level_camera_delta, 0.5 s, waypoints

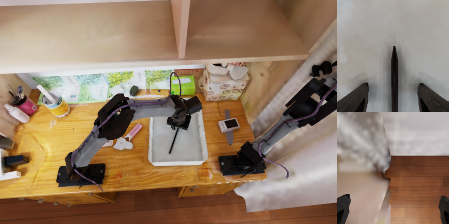R 593 549 510, 0 88 47, 100 -3 5, 90. L 55 842 425, 7 97 22, 94 1 -33, 51. Camera 858, 0 86 51, 100 0 0

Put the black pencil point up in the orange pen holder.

R500500500 L500500500500500501489
